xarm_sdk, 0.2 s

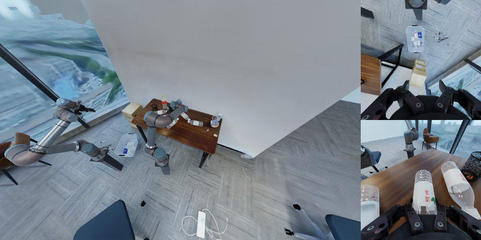R 555 -396 28, -24 59 -77, 93 37 0, 60. L 370 469 261, 48 0 -88, -2 100 -1, 87. Camera -422 -669 1125, 65 5 -76, 7 -100 0
right.set_servo_cartesian([554.6, -395.6, 27.9, 179.9, -39.8, 112.0])
right.set_gripper_position(585)
left.set_servo_cartesian([370.1, 469.5, 261.5, -179.3, 28.8, -178.7])
left.set_gripper_position(847)

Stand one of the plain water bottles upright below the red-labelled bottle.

right.set_servo_cartesian([557.0, -397.5, 43.2, 179.9, -39.2, 112.1])
right.set_gripper_position(192)
left.set_gripper_position(848)
